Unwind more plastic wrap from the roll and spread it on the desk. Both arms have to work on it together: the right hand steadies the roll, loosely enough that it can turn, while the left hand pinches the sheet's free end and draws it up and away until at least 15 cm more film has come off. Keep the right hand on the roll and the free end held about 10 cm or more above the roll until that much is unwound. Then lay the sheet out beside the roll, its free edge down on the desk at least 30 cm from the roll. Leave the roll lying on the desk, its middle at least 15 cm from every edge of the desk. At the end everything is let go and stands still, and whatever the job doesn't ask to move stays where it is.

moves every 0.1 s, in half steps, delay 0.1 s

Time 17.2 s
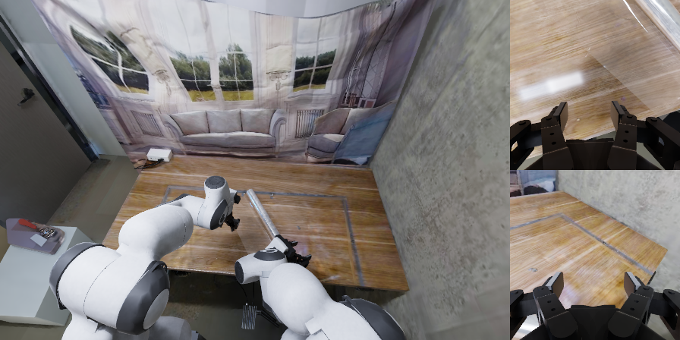C549 R550744352576547544559479422072e531621255 L468747379505600502594496465050e429622284

R499562486484456499500 L550564539496458498500
R501560484482456503500 L552566537496458498500
R503560482480456505500 L554566535496458498500
R505560480478458507500 L558568533496458498500
R505558478476458507500 L556568533496458498500
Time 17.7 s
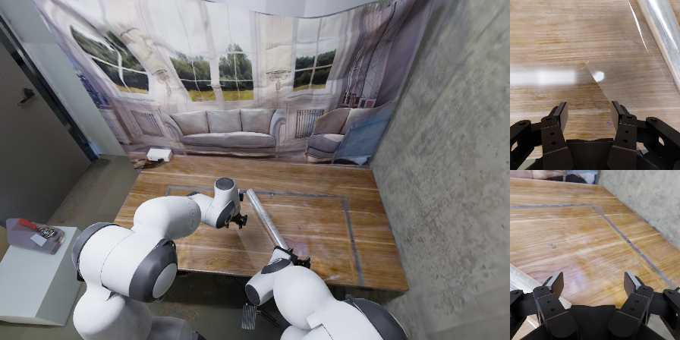C549 R549754351560552561579473445072e531621256 L476756384506600503600495492050e430625297

R503558476474460507500 L554570533496458500500
R501558474472460510500 L550570533498458500500
R500562472469462512500 L550570535498458500500
R498562472469464512500 L546568532498460500500
R501554476474474509500 L535556526498470500500
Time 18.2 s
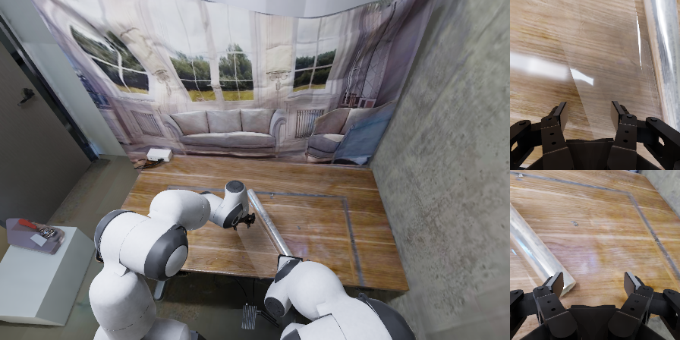C549 R548762348539564566592470474072e533621259 L484765388506600503598494519050e433630308

R497550480476480509500 L531550524498474500500
R491544486476482509500 L525544523500478502500
R489542491479482511500 L523540523500480502500
R494536492480484509500 L521538519500482502500
R496534494482488509500 L519534517500486502500
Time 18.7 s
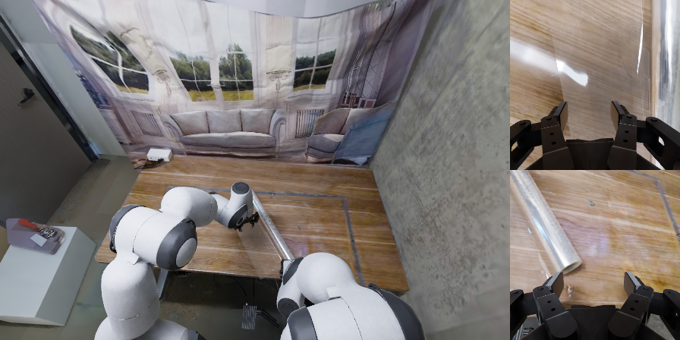C549 R548768344528573563595471491072e537620265 L489771391506600502594494534050e436635314

R496532492484488509500 L517534515500486502500
R496530492484488509500 L517534515500488502500
R496530492484490507500 L517534515502488502500
R498528494484492507500 L515532515502490502500
R498524496488494505500 L511528513502492502500
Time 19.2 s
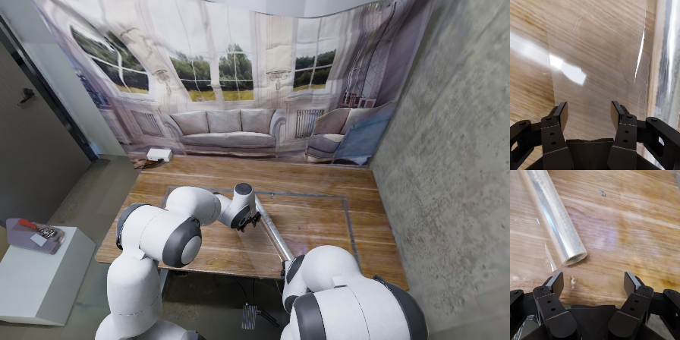C549 R547771343522577560596473500072e539620269 L491774392506600502591494542050e438637317

R500520498490496505500 L509522512
R500516498492498504500 L505518510
R500514498494498502500 L505516510
R500514498494498502500 L504516508
R502512500494498502500 L504516506
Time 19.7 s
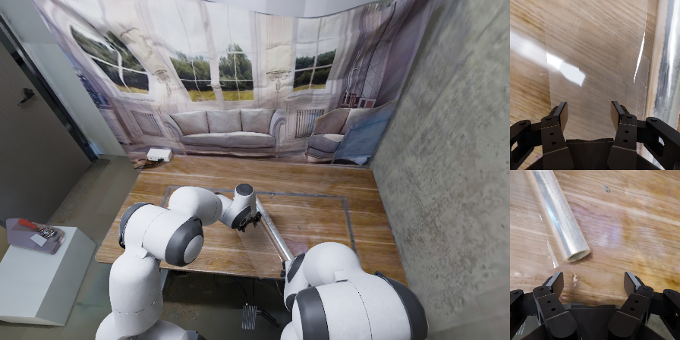C549 R547773343520579558597474502072e541621272 L492775393505600503590494544050e439638318

R500510500 L504514504
R500506500 L502508504
hold
hold
L498496500
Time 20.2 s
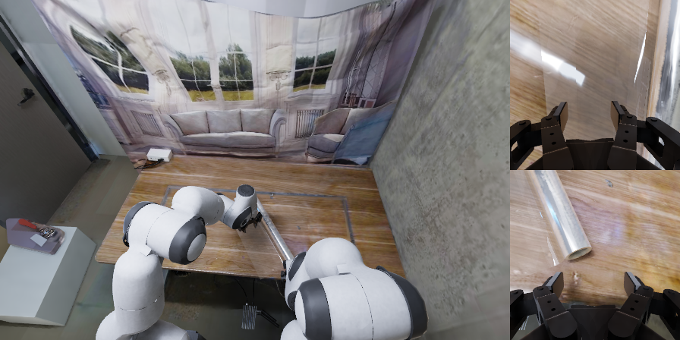C549 R547774342518581556597476503072e542621275 L493778394505600503589494544050e440639320

R502496500 L498496498
R502496500 L498496496
R502496500 L498496496
R502496500 L498496496
R502496500 L498496496
R502496500 L498496496
R502496500 L498496496
R500498500 L502504496
R498500500 L506514496
R496506502 L510522495
R492510502504500500500 L512530495
R490516503 L510536497
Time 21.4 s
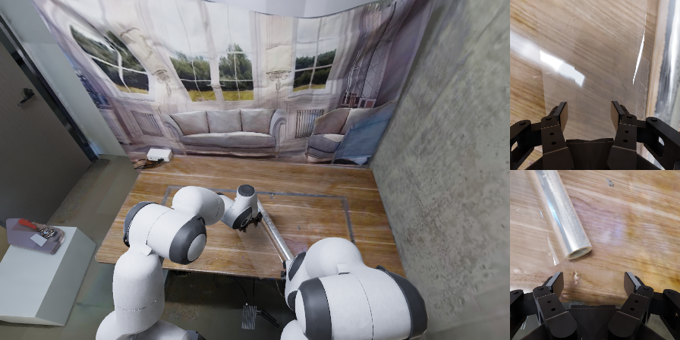C549 R547774342518581556597476503072e542621275 L493778393504600503590494544050e441640320

R486520503 L508538500
R482526501 L504536504
R478532499 L504532506
R478530499 L502526506
R478530499 L504522506
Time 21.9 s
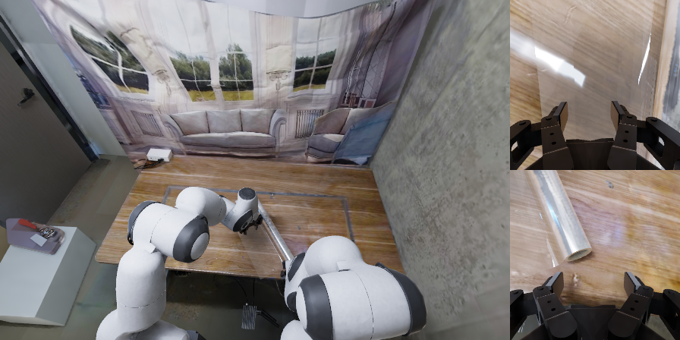C549 R547776343519580557597475503072e543621277 L494782392504600503590495544050e442641321

R480524499 L504520504
R482518501 L504520502
R482514503 L502518500
R484512505 L502516500
R484512505 L496514498
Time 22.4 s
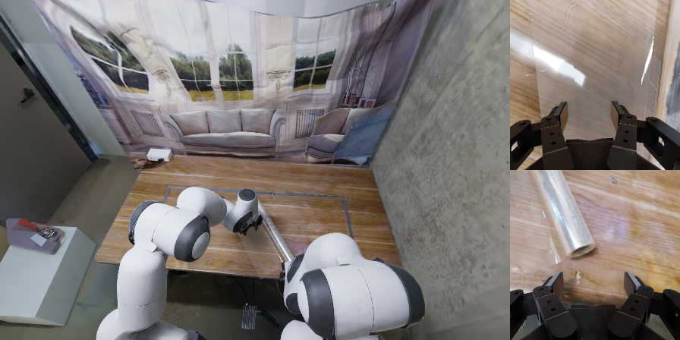C549 R546777343519580557597475504072e544622279 L494783392504600503590495544050e442642322

R484512505 L492514496
R484512503 L488512493
R488510501 L483510489
R492506500 L481508487498502500492
L479504487498502502492
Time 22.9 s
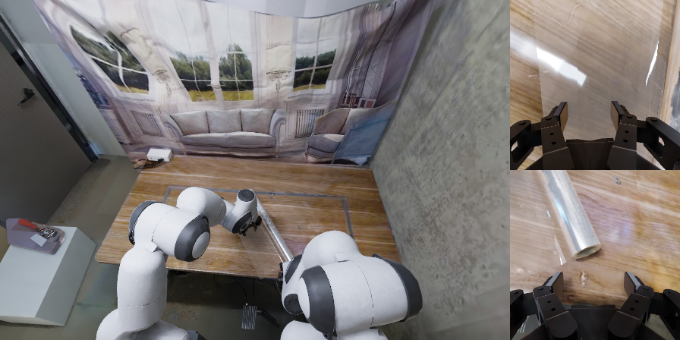C549 R544779343518580557597475504072e544622281 L493784392504600503589495545050e442642322

L477500487498502502487
R502496502 L473498485498502504494
R504496500 L471496484496502506486
R504496500 L471496482496502506491
R504496500 L473494483494502506481
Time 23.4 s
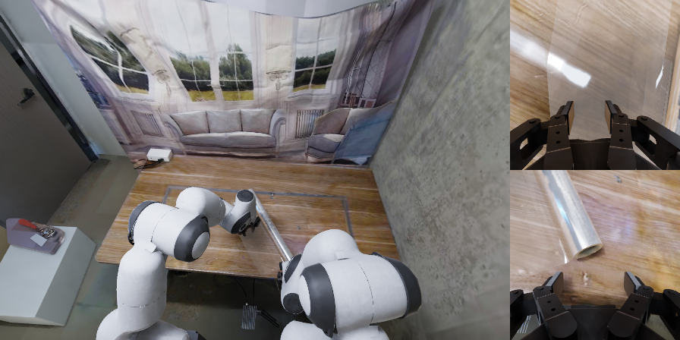C549 R544779343518580557597476503072e545623282 L491784391503600503589496545032e442642322

R504496500 L477494485496502506489
R504496500 L481494485496502506477
R504496500 L485496487498502504486
R504496500 L487496487498502504483
R504496500 L489496487498500502495
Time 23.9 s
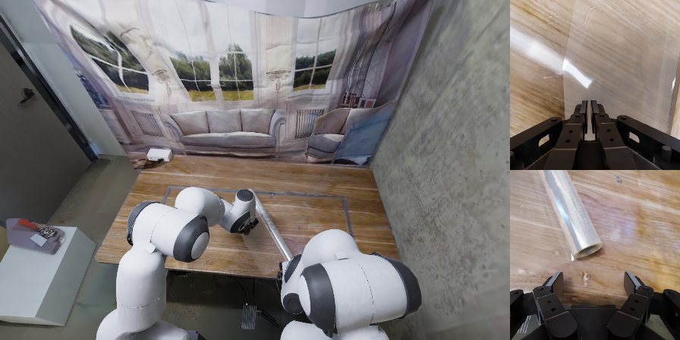C549 R544779343518580557597476503072e545623282 L489784391501600502590498544005e441641321

R504496500 L489494489
R504496500 L491494488
R504496500 L493494488
R504496500 L496494492
R504496500 L500494496
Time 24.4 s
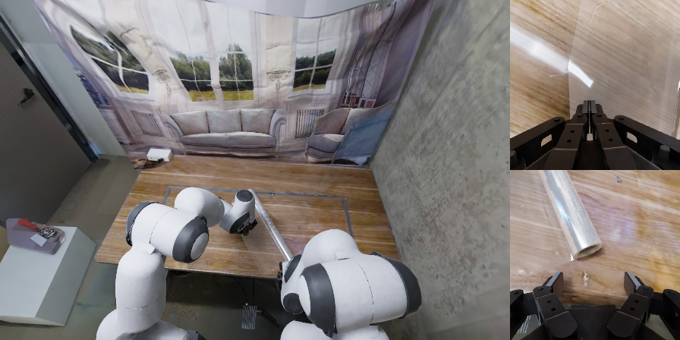C549 R544779343518580557597476503072e545623282 L488784389500600501590500544001e441641321

R504496500 L500496500
R504496498
R502498498
R502498496 L502492502
R502500496 L504484502
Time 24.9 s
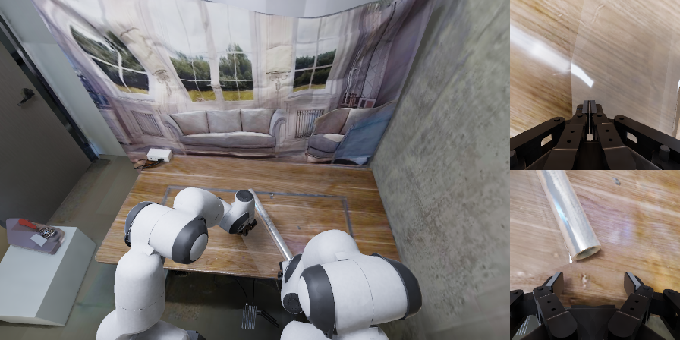C549 R544779344518580558597476503072e545623282 L487783389500600501590500544001e441640320

R502502494 L506456504
R500502494 L510432503
R500502494 L518410507
L527398509
L531402508
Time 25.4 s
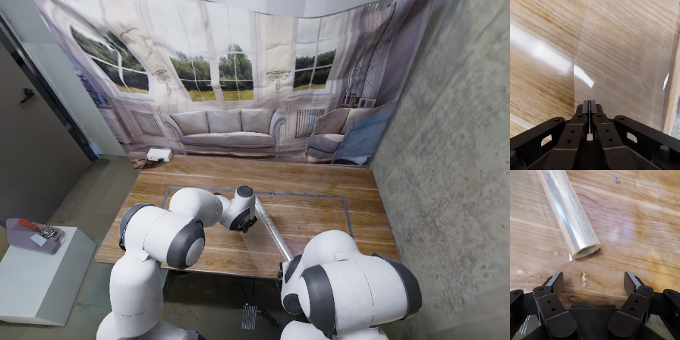C549 R544779343519580557597476503072e545623282 L487774390499600501589501545001e440636315

L537408512
L539422516498504496499
L539434518498504496499
L537448518496504496499
L533462516496504496499
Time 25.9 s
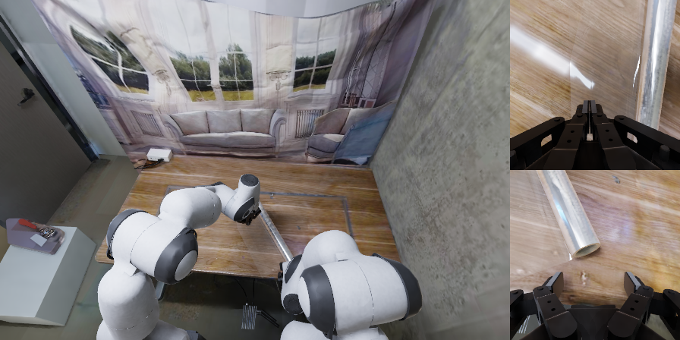C549 R545779343519580557597476503072e545623282 L492758391498600502589501545001e438631307

L531470514496504496499
L527476513496504496499
L525480513498504496499
L525482513498504494499
L525482511498502494499
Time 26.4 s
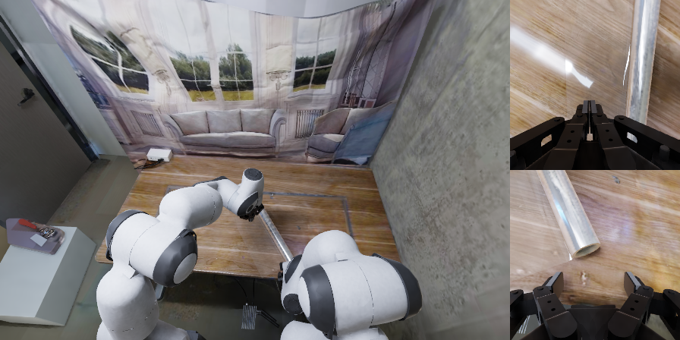C549 R545779343519580557597476503072e545623282 L494752393498600502589501545001e439630306

L523482511496502496499
L523480511496504496499
L521484509496504496499
L519490509498504496499
L516496507498502494499
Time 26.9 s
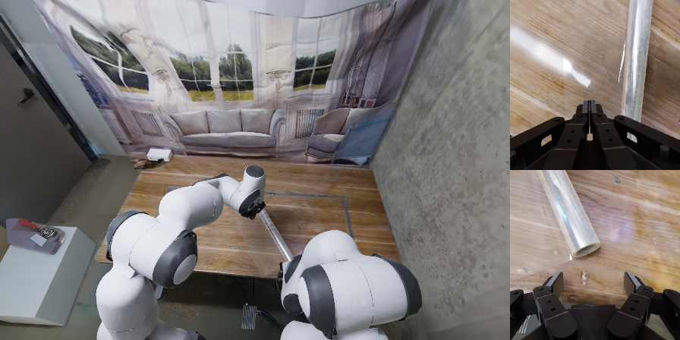C549 R544779343519580557597476503072e545623282 L496749393498600502589501545001e439630306

L514498505498502496499
L512500505498502496499
L512500505
L512500505
L508500508
L504502506
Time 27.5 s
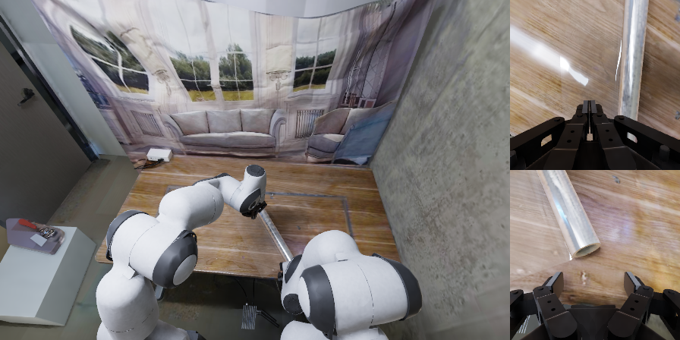C549 R544779343519580557597476503072e544623282 L497748393499600502590500544001e439630306

L502506506
L500508506
L500508506
L500508504
L502506504
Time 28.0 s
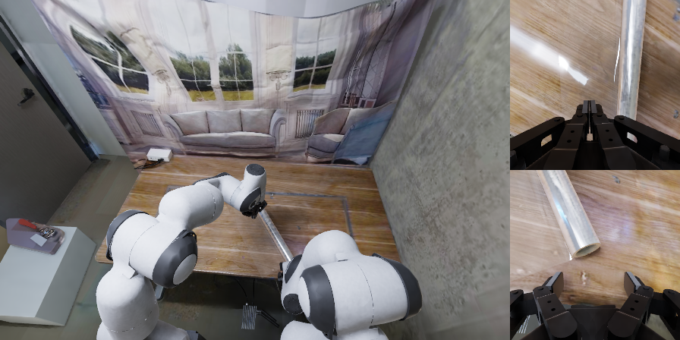C549 R544779343519580557597476503072e544623282 L498748394500600501590500544001e439630306

L502504502
hold
hold
hold
hold
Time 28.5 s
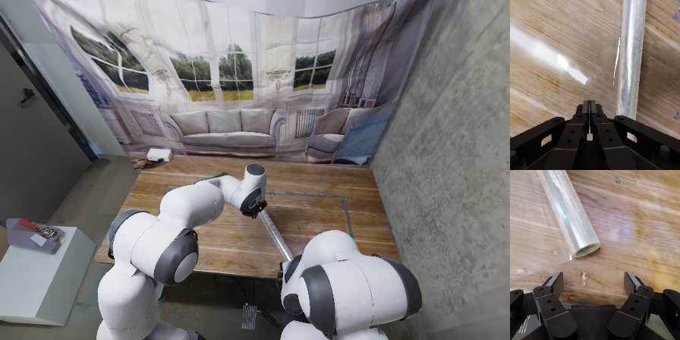C549 R544779343519580557597476503072e544623282 L498749394500600501590500544001e439631307

hold
L498512500500500498514
L498524500
R498500502 L496550500502500498514
L496574500
L496590500504500496510
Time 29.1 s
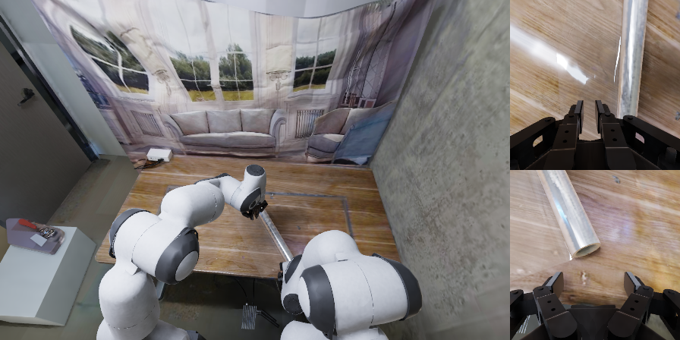C549 R544779343519580557597476503072e544623282 L498752394500600500590500544015e439632309

R498500502 L492598498504500496510
R498500502 L488598501504500496520
R498500504 L484594501506502498511
R498500504 L484586501506502498520
R498500504 L486578501506502500511
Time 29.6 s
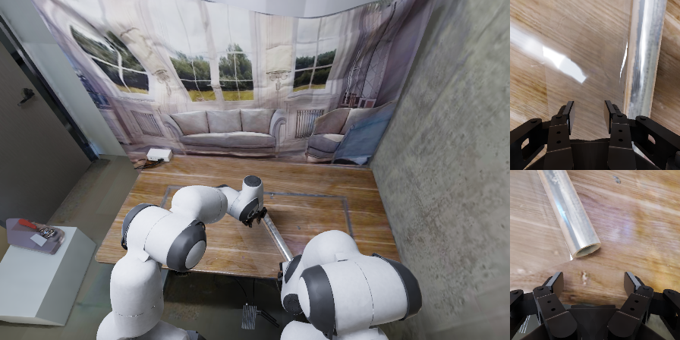C549 R544779343518580557597476503072e544623282 L498768394504600500589497545035e442637316

R498500502 L486562501506502500509
L488552501508502502506
L488542503508504502505
L488530501508504502505
L490524501506504504500
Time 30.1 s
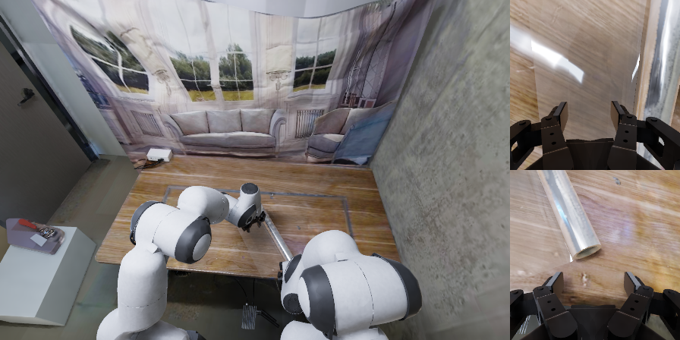C549 R544779343518580558597476503072e544623282 L498779394506600500589495546050e443642321

L490522501506504504500
L490520501506504504500
L492520502508504504500
L490520501508504504500
L490518497508504504500
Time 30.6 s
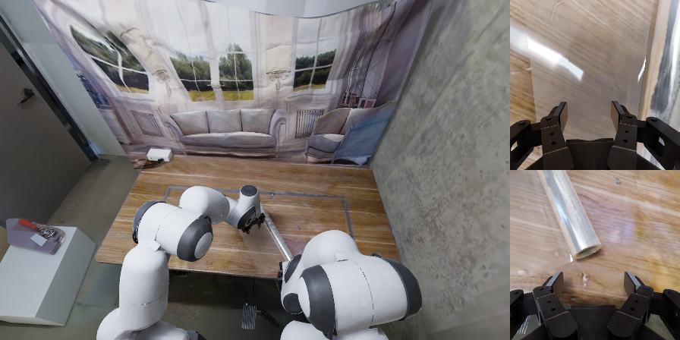C549 R544779343518580557597476503072e544623282 L497783394507600500589494546050e444644323

L488516495506504504500
L488512493506504506500
L488508493506504506500
L490506495508504506500
L490504497508504504500
